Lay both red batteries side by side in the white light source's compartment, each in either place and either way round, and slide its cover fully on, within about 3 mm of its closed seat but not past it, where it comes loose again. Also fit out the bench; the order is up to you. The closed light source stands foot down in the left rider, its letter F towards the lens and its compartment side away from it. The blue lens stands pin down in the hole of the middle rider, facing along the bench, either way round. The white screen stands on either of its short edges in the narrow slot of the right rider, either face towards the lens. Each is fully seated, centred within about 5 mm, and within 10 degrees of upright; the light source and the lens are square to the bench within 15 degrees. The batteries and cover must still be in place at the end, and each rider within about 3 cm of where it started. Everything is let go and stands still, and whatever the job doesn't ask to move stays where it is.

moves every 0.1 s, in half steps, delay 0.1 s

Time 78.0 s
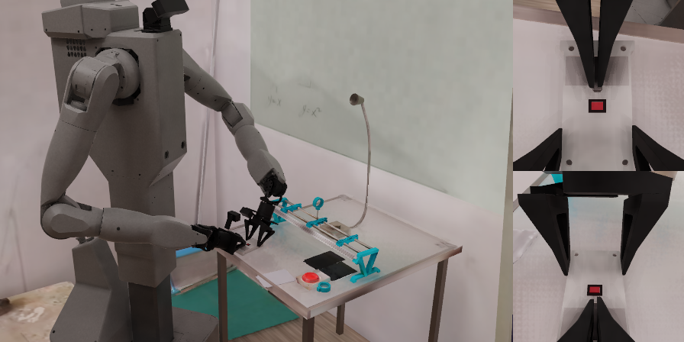C520 R489732699564544563570499428003e351679643 L495735705464586465430500572055e473650818

R501490502
R488482491
R481476481
R481488483
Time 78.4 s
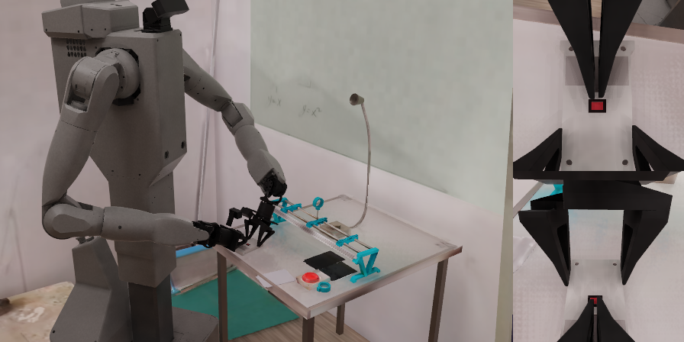C520 R489729700564545562570499428003e351680643 L495735705464586465430500572055e473650818

R488502489
R495504498
hold
hold
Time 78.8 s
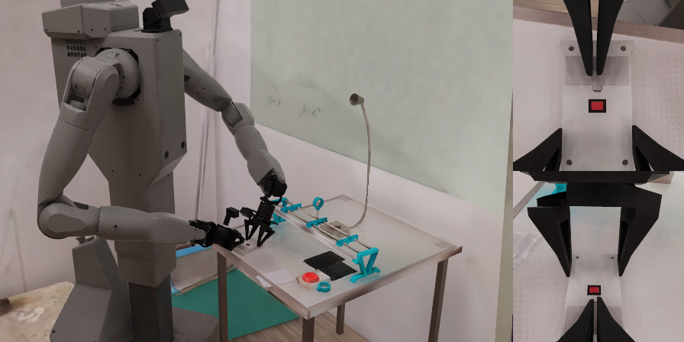C520 R487728697564546562570499428003e349679641 L495735705464586465430500572055e473650818

R501490472497496491540
R504480446492494484540
R507484430485492476532
R507492430481492471513
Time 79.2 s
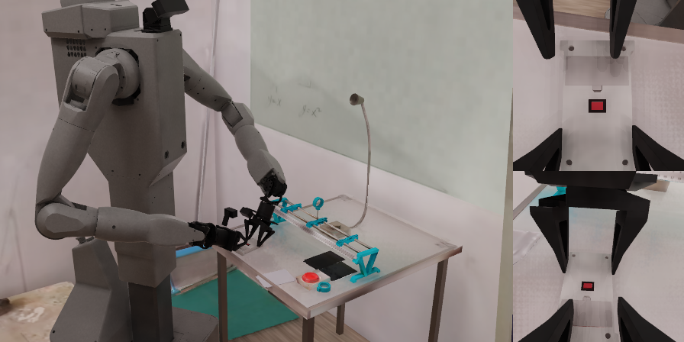C520 R487726692565543563572493431040e348678638 L495735705464586465430500572055e473650818

R507496440482490468505 L508474506499506492490
R505502443481488471500 L515448512498512484490
R507504440480488469500 L522440514497520473490
R510502437480490469500 L535442515497520467490
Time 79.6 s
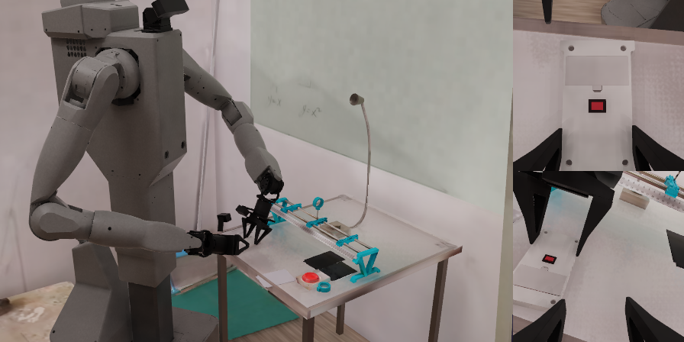C520 R488725682569535563572469438048e348675629 L493732707466588467436504576055e473648820

R510506437480490469500 L544442510496522463490
R510506439480490469500 L537440508492522467490
R510506439483490470500 L532446512495524468490
R510506439483490470500 L533448514495522468490
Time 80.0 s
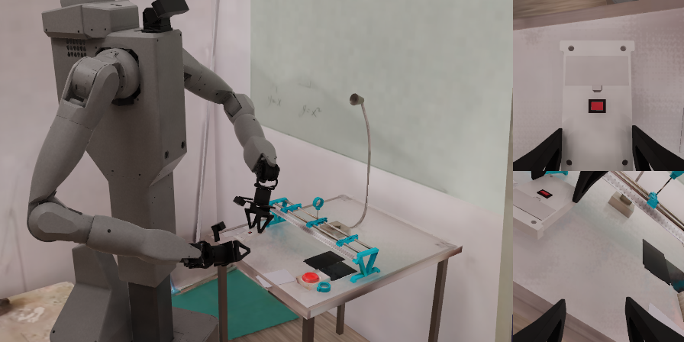C520 R490726671572527564567446448048e349673622 L498723710482594470451518585055e475642826

R510508439480490469500 L534448513495522468490
R511508441481490471500 L534446513495522468490
R512508443483488470500 L535446515497524467490
R513508440482488468500 L534448513495524468490
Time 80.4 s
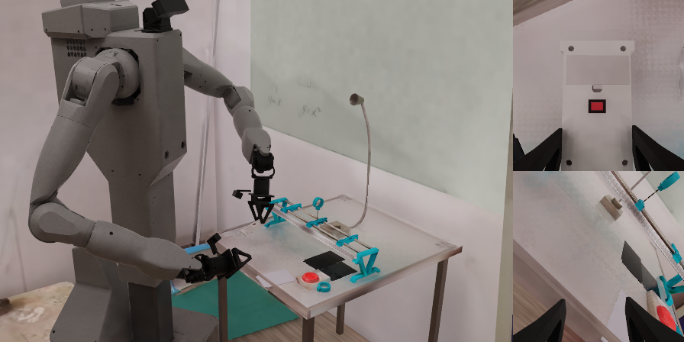C520 R491727660572520567556427461048e353672618 L502716714497595470471528591055e475635831

R513508440483490470500 L534448513494522466490
R514508442483490470500e538488459 L535448515494522466490
R512510445483490470500e544484450 L531448517495522468490
R512512438479488471500 L533448516495522468490
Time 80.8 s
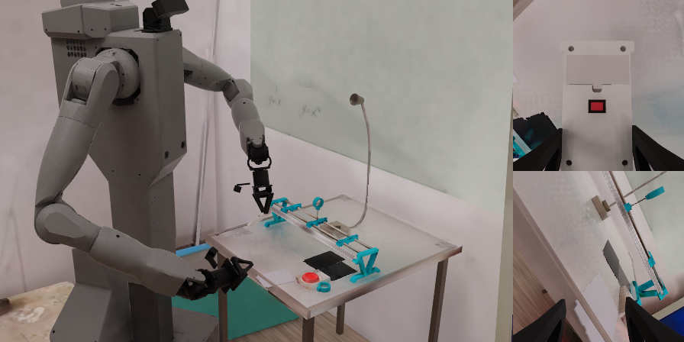C520 R493729650571511570540413473048e359672614 L506709717513593466494535594055e474629837

R518508430481490471500 L535448515497522467490
R517510441481488471500e558482454 L534450518497524467490
R521514446483490470500e567478451 L534450518495524468490
R522518441479488469500 L535450520497522467490e480466533
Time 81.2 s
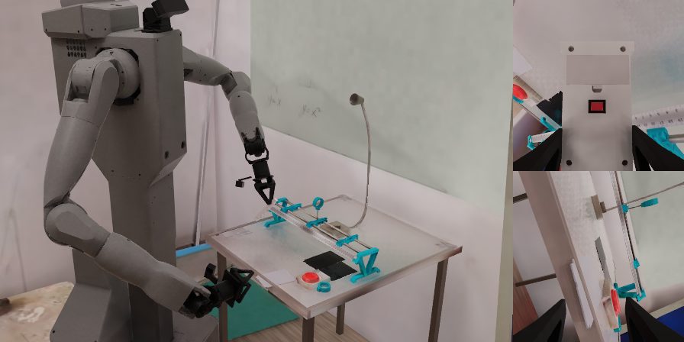C520 R495732641567504574522404485048e368670607 L511701720527588460518536592055e472622843

R534516433478492468500 L535452522497520467490e479466531
R540514446480492469500 L531450517495522468490
R529510473488494483500 L524460521498522469490
R517504500496498495500e526492491 L531456523498522469490
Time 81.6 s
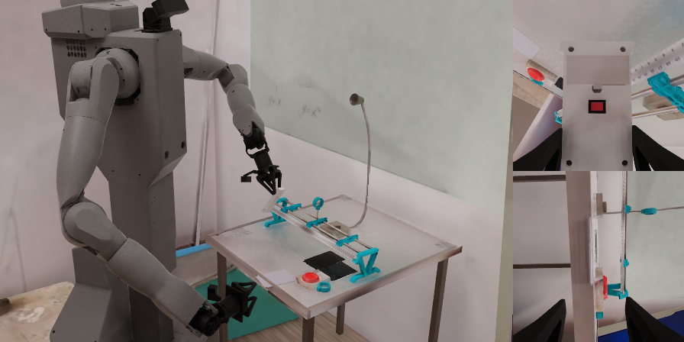C520 R499736629563502578502400500048e381668603 L517693723539579453540531586055e468615848

R504496505e508492487 L533454522497522467490
L536454523497522467490
R501496491 L536456523497522467490
R502498493 L538456523495520468490
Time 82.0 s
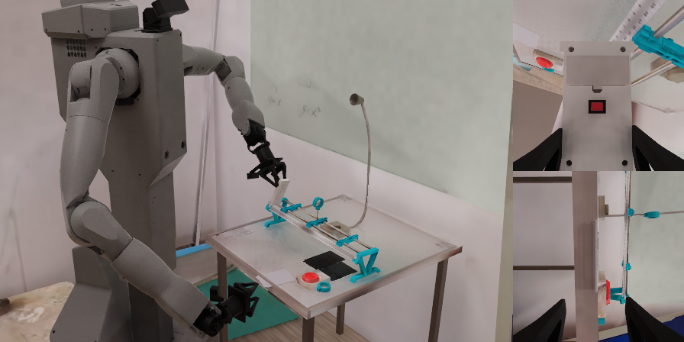C520 R500736631562501578502400500048e384667602 L521687727546569444560522577055e465607853

L538464525495520468490
L539472526497520467490
L537486527499520466490
L531494521498520469490
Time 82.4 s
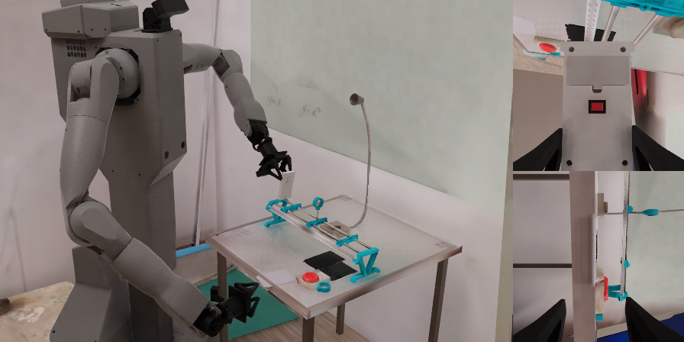C520 R501736630562501578501400500048e384667602 L526681731550557435576509565055e462602856

Re505492490 L524496513498512482490
Re505492490 L517500505497504492490
Re504492488 L512500498
Re504492488 L509500495
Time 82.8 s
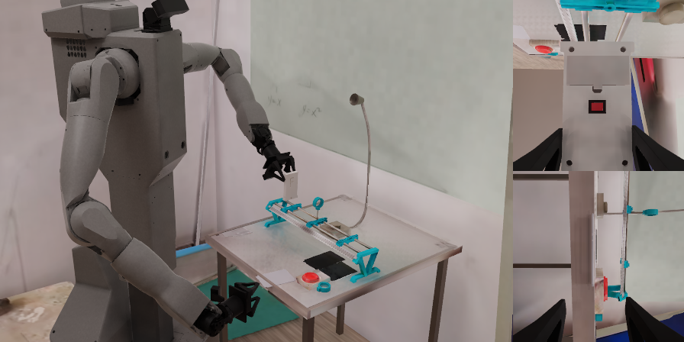C520 R501736630562501578501400500048e384667602 L529684735550552431580501559055e461601857

Re504492488 L509500495
Re504492488 L508504493
Re504492488 L507504491
Re504492488 L507498491
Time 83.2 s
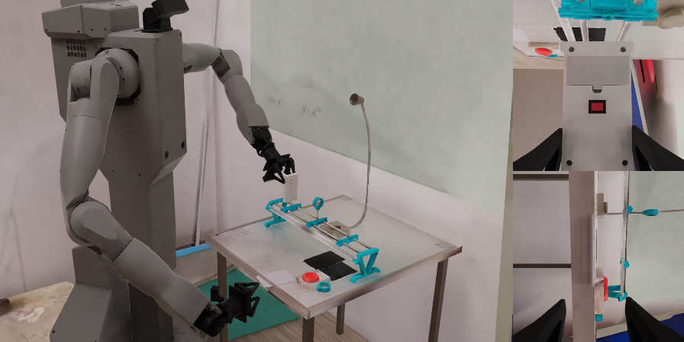C520 R501736630562501578501400500048e384667602 L529687735550552431580501559055e461602857

Re504490488 L508490493
Re504490488 L510486492
Re504490488 L510486492
Re504490488 L510486492
Re504490488 L510486492
Re504492488 L506490494
Re504490488 L505492496
Re504492488 L503494497
Re504490488 L502496499
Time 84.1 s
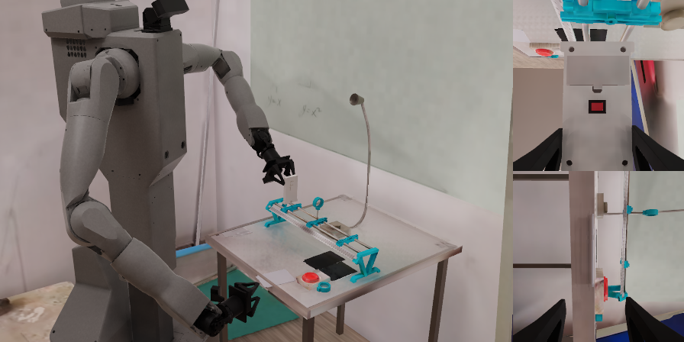C520 R501736630562501578501400500048e384667602 L529687735550551431581501559055e461603856

Re504490488
Re504490488
L504502505
L506504511
L507504514
L510504516
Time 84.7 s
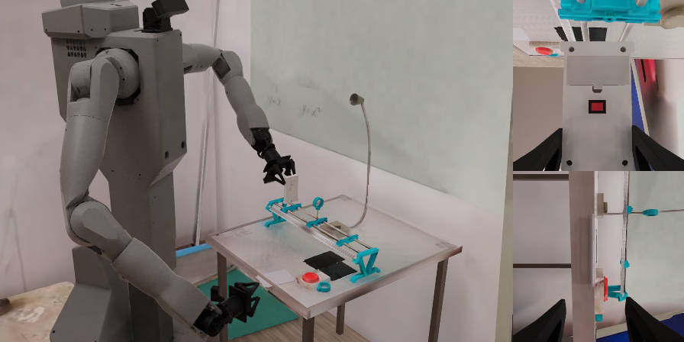C520 R501736630562501578501400500048e384667602 L530687735550551430581501559055e461603856

L506502511
L503504508
L502504506
L501502504
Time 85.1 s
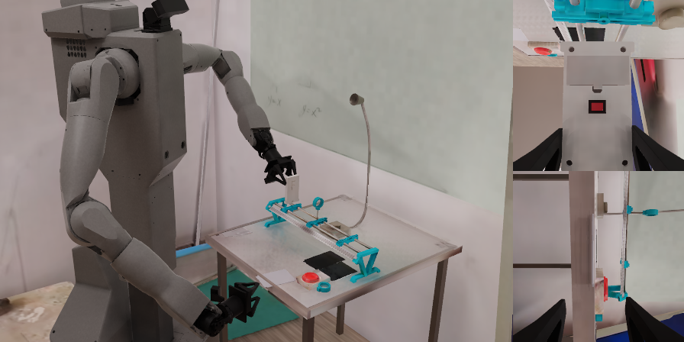C520 R501736630562501578501400500048e384667602 L531688736550551430581501559055e461603856

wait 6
L499504504
L500508506
L501510508
L501510508
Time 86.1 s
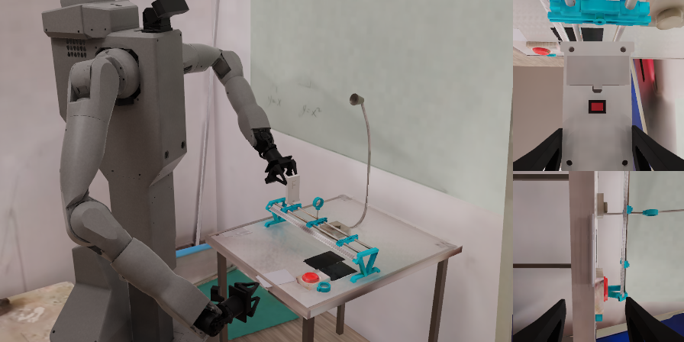C520 R501736630562501578501400500048e384667602 L532688736551550430581501559055e461603856

L499514504
L496516501
L496514501
L497512499
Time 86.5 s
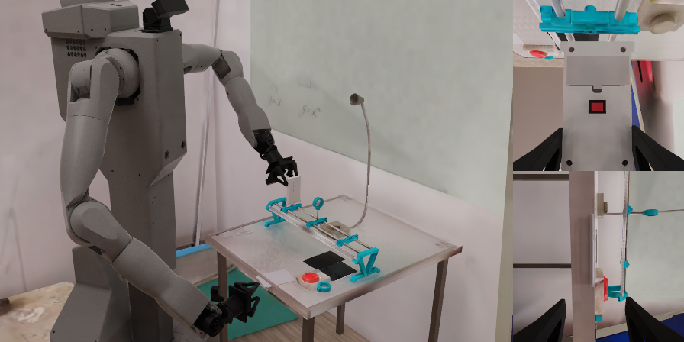C520 R501736630562501578501400500048e384667602 L532690738551551430580500559055e461603856

L499514496
L497514497
L495516498
L493522498
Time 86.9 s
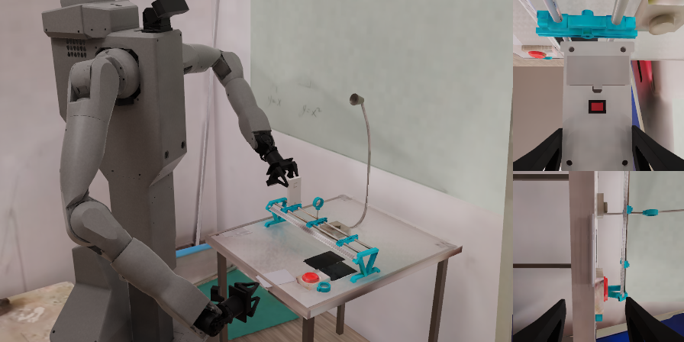C520 R501736630562501578501400500048e384667602 L533691738552550430580500559055e461604856

L493520498
L500500500500500500490
L500500500
hold
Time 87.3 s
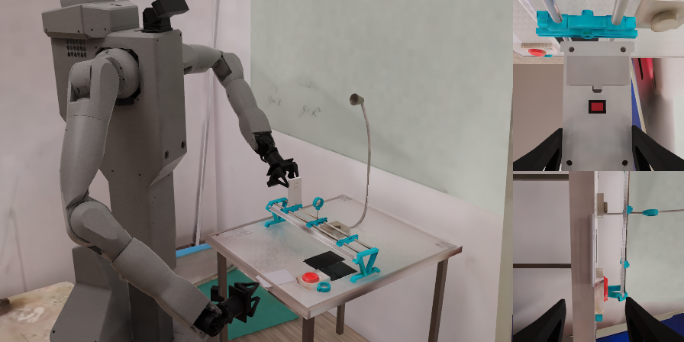C520 R501736630562501578501400500048e384667602 L533691737552548429581500559055e461604856

L497504499
L497504499
L500506500503502501490
L499506498503504503490
L500506500503504503490
L501510502
L501514502
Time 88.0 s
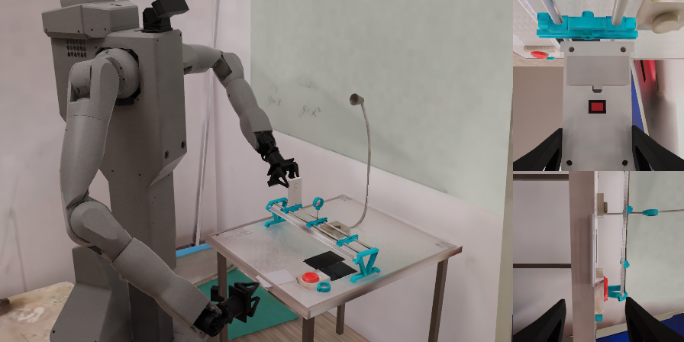C520 R501736630562501578501400500048e384667602 L533691737550550429582500558055e462604856

L498516501
L496516499
L496512499
L497506499
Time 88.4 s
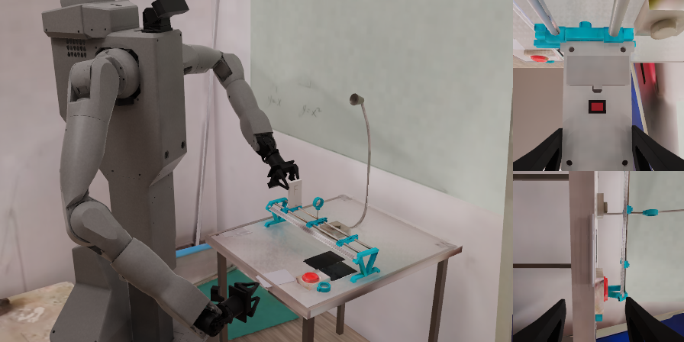C520 R501736630562501578501400500048e384667602 L533693738550550429582500557055e462605855

L497504499
L497504499
L497504499
L497504499
L497504499
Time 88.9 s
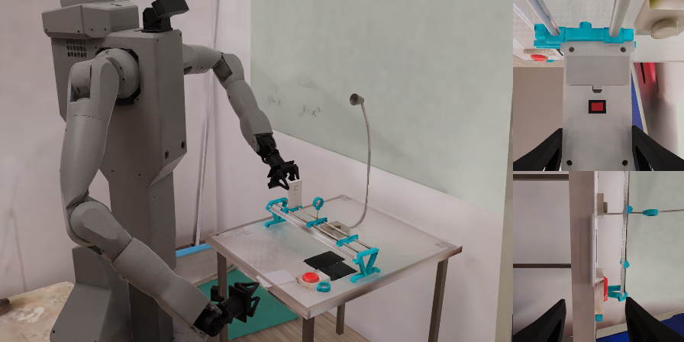C520 R501736630562501578501400500048e384667602 L534693738550550429582500557055e462606855

L497504499
L497502499
L496504501
L496502501
hold
L495502498
L492502496
L490504495
L488504496
L487504494
L485506495
